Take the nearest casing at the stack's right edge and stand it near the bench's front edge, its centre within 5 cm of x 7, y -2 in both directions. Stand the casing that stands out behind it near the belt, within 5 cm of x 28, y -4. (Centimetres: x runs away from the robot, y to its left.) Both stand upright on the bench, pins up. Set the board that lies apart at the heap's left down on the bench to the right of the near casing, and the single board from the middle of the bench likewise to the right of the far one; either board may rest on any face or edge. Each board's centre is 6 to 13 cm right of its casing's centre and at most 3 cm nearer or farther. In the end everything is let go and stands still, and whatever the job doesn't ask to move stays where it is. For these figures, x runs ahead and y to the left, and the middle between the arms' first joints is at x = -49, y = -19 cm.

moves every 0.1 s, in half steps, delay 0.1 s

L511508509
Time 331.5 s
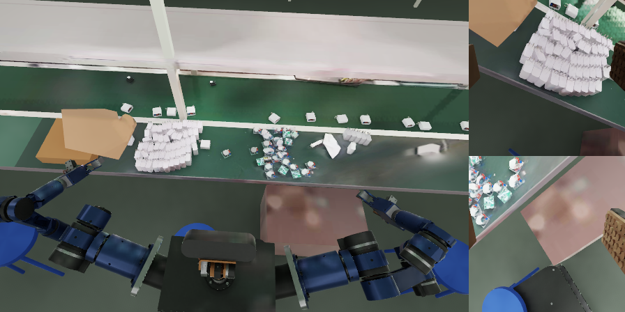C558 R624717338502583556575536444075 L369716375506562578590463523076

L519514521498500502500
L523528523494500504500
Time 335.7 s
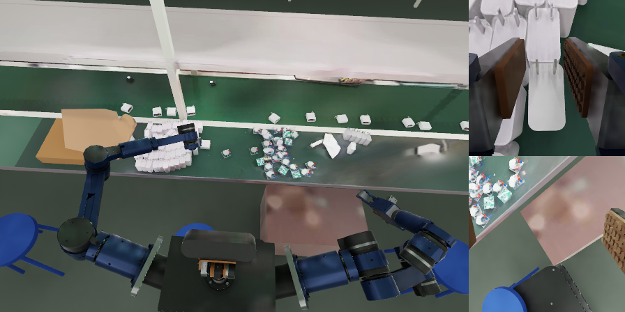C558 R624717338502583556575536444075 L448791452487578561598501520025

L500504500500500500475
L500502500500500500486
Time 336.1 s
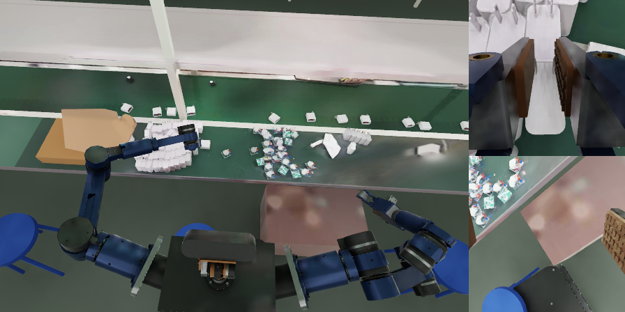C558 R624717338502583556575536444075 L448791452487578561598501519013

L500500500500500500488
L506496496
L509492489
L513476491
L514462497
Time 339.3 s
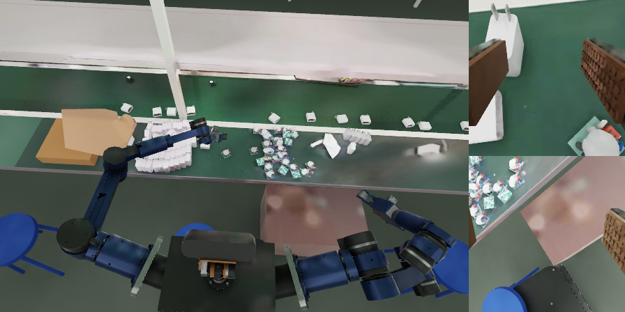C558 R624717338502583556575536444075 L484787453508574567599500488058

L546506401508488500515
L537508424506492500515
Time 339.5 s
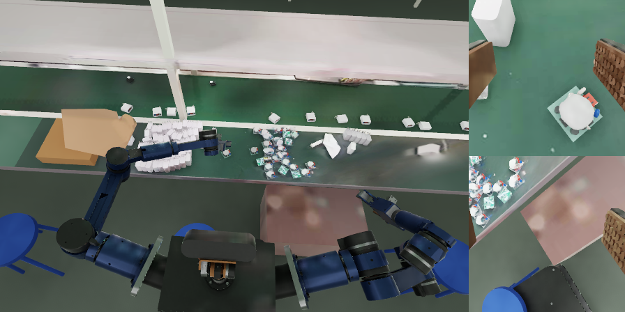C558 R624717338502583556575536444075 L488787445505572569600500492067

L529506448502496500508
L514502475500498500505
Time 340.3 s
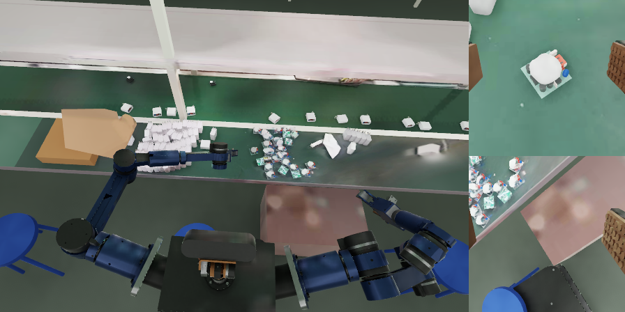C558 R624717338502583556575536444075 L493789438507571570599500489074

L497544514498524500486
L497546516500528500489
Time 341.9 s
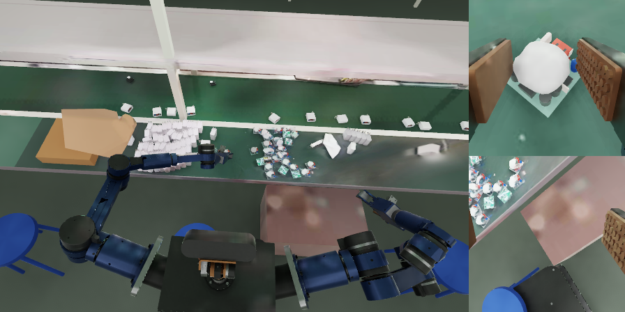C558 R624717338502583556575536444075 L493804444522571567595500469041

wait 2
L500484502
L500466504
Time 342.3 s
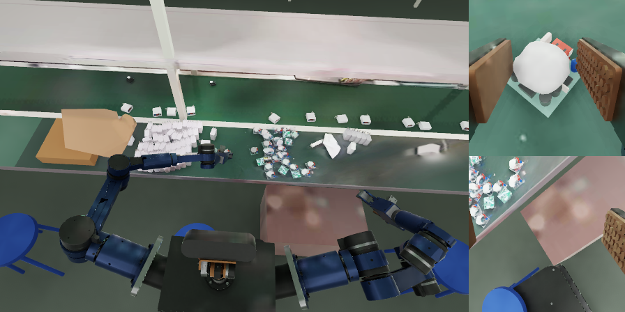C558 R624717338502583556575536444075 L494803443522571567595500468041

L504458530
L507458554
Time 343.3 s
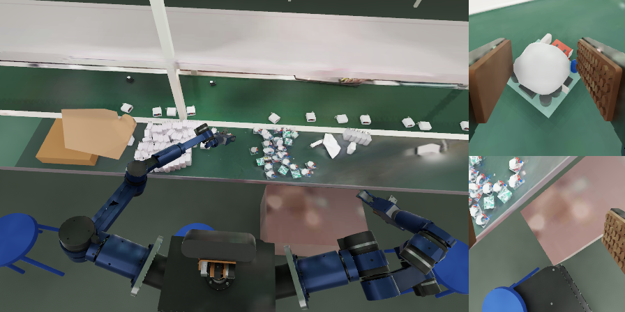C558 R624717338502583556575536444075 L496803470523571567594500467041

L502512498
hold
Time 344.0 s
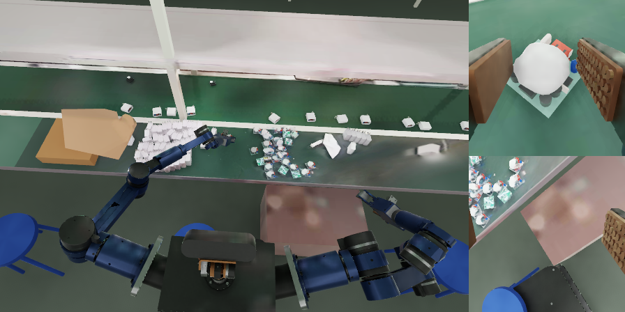C558 R624717338502583556575536444075 L497804470523571567594500467052

L493458486500500500506
L466448470494496500500
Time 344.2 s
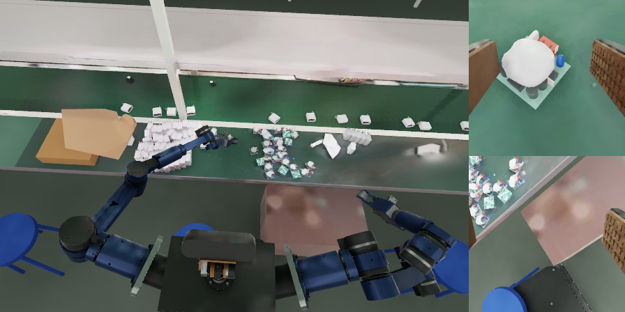C558 R624717338502583556575536444075 L496799466523572565594499467057

L435446458490490503500
L413454451486484503507
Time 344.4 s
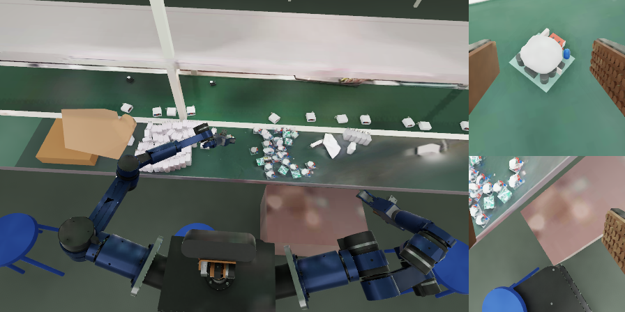C558 R624717338502583556575536444075 L488794460519576563596499472058

L400464442484482503507
L396466440484482503509
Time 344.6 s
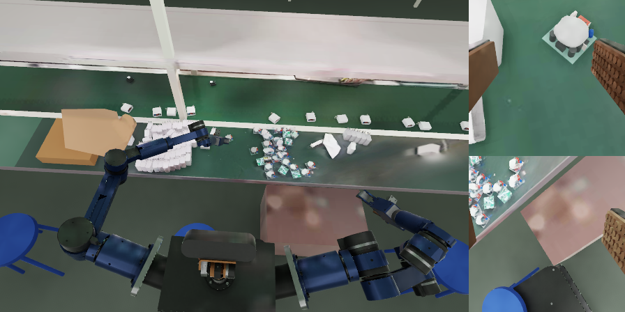C558 R624717338502583556575536444075 L480791455515579560597499477062

L396464440482482503506
L398464440482482503508
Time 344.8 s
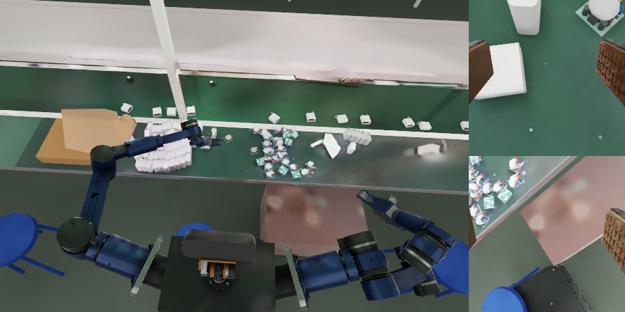C558 R624717338502583556575536444075 L466787447509584554599499485066

L398466440484482503506
L404468444484484501507
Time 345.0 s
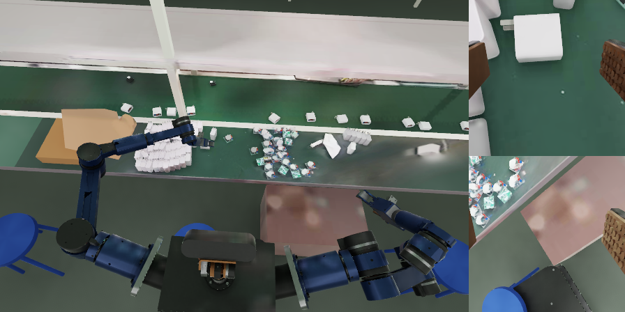C558 R624717338502583556575536444075 L458784441505587550600500491069

L411470449484484501505
L434478464490488503505
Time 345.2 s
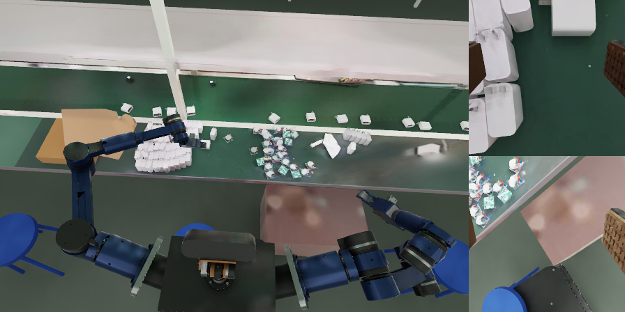C558 R624717338502583556575536444075 L446781435501590544600500498073

L456484475494492500500
L477492487
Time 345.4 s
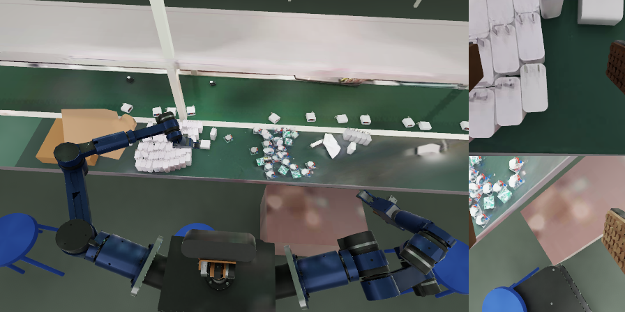C558 R624717338502583556575536444075 L443780432500591542600500500074

L494496498
hold
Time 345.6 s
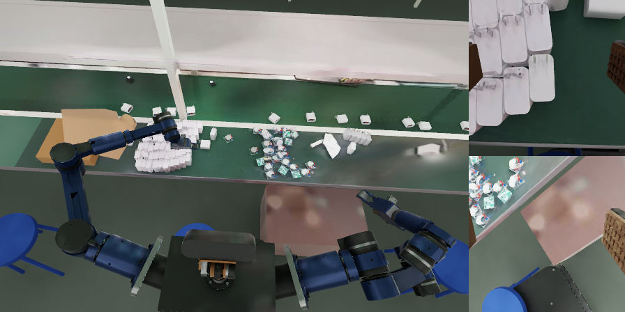C558 R624717338502583556575536444075 L442779432500591542600500500074

hold
hold
L498518502494498500475
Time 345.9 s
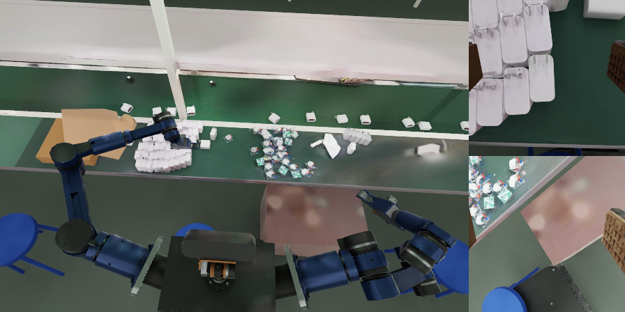C558 R624717338502583556575536444075 L442780433500591541600500501071

L496536504488496501475
L494540506486496501460
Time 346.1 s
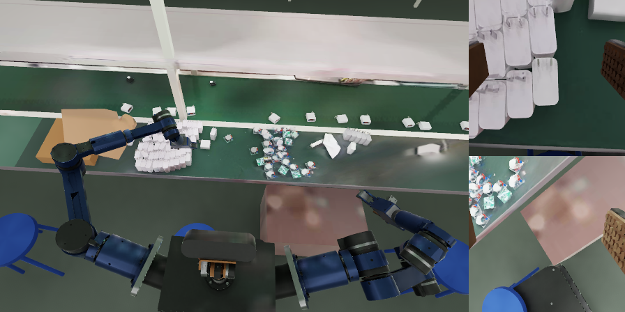C558 R624717338502583556575536444075 L441783434499593537600500503044

L498540506486496499474
L500532504492496499486
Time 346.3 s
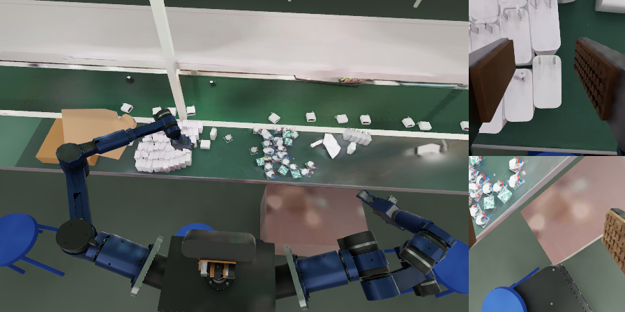C558 R624717338502583556575536444075 L441787434499594533600500504025

L498524502
L498522502
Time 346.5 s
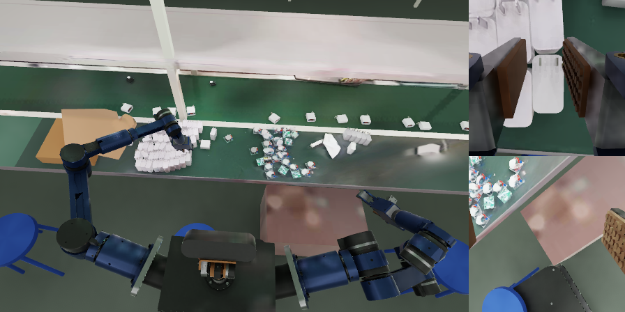C558 R624717338502583556575536444075 L440790434499595532600500505023

L500522504
L500512502500500500477
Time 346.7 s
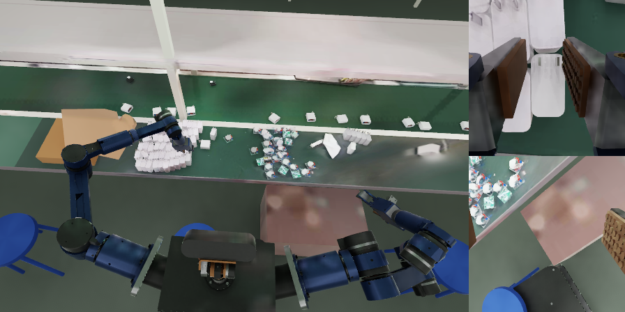C558 R624717338502583556575536444075 L441792435499595532600500505018

L500502500500500500477
L500500500500500500487
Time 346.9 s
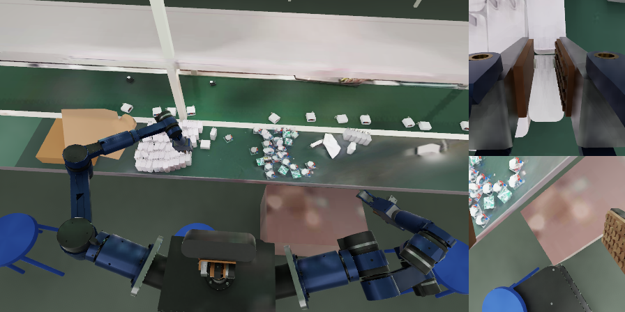C558 R624717338502583556575536444075 L441792435499595532600500505013

L500500500500500500488
L500500498500502500488
hold
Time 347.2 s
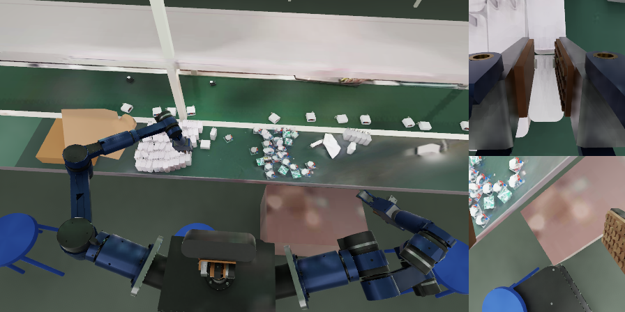C558 R624717338502583556575536444075 L441792435499595532600500504013

hold
hold
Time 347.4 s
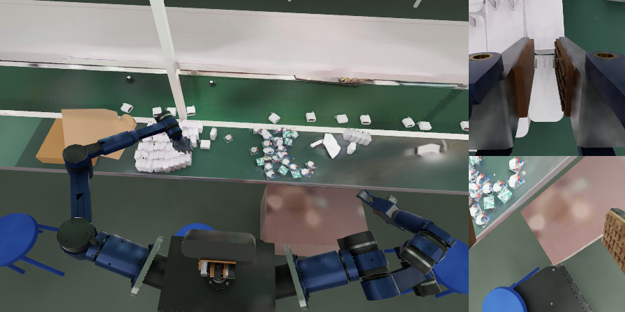C558 R624717338502583556575536444075 L441792435499595532600500504013

L506496498
L514492495
L520478493
L522464493
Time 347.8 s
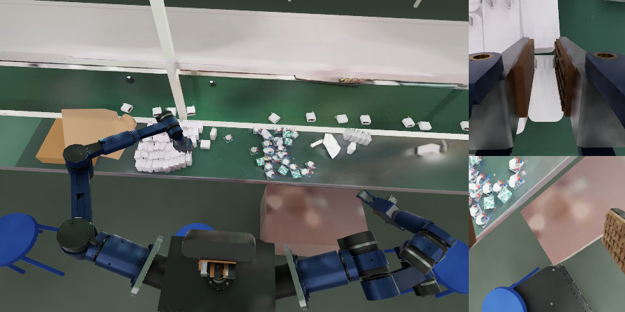C558 R624717338502583556575536444075 L443790434499595532600500504013

L552468491502510500490
L577478489502520500490
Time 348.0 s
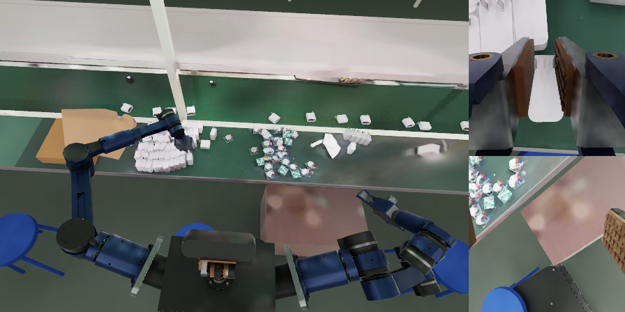C558 R624717338502583556575536444075 L447786433500595532600500501013

L579496489500520500490
L575508489500518500490
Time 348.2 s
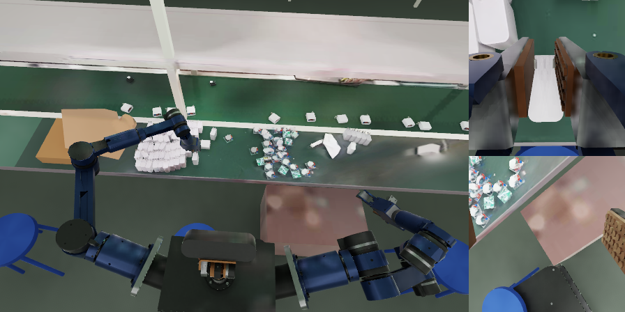C558 R624717338502583556575536444075 L458786431502595532600500492013

L548522491500510500490
L520532495
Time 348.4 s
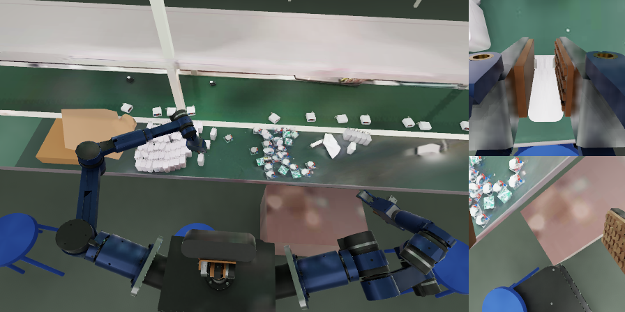C558 R624717338502583556575536444075 L463787430504595532599500488013

L506528498
L502522498
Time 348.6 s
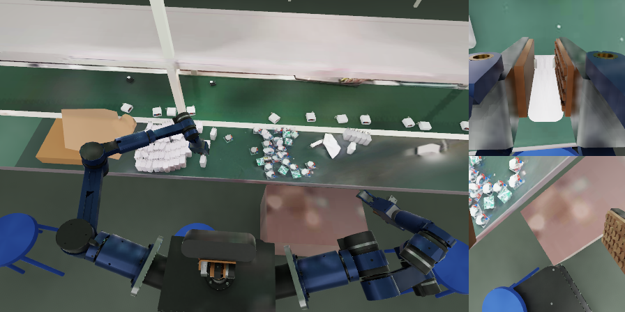C558 R624717338502583556575536444075 L463790431504595532599500489013

L500510500
L500502500
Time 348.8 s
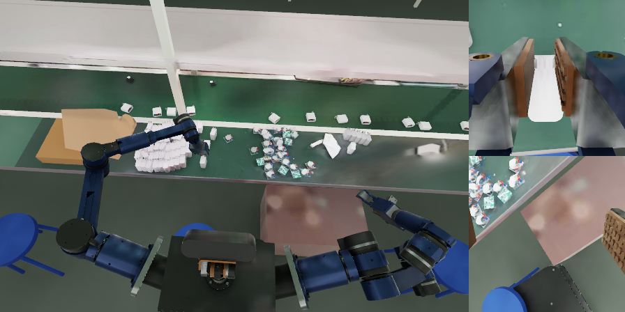C558 R624717338502583556575536444075 L463792430503595532599500489013

hold
hold
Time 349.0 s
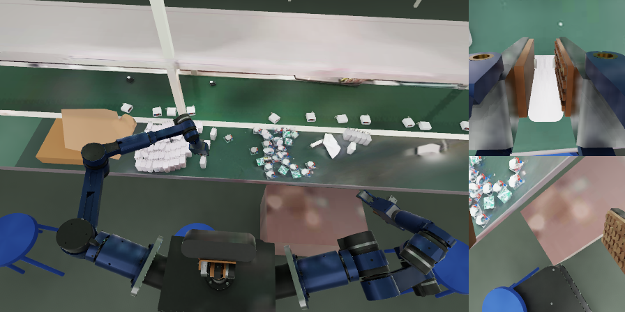C558 R623717339502583556575536445075 L463792430504595532599500489014

R489506517500496498500 L500500498500502500520
R478514533502492498500 L500498500500500500520
R467528550502488494500 L500480498500500500517
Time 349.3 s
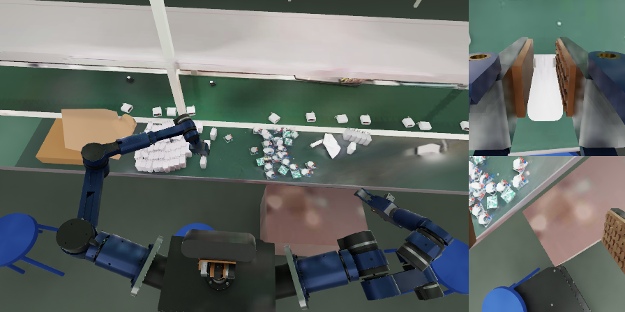C558 R621718342501582557577536447075 L463792430504595532599500489028

R454534569501484492500 L502460494500502500505
R452542573500484492500 L499434488500500500517
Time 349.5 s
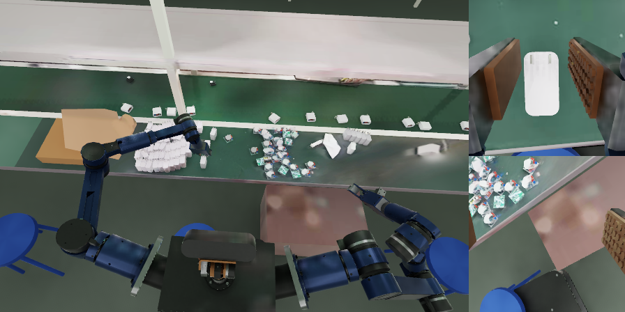C558 R613722352498580560582535456075 L464786429504595532599500488033

R451546575499482490500 L497412484500500500517
R447552579497480488500 L497406480500500500531
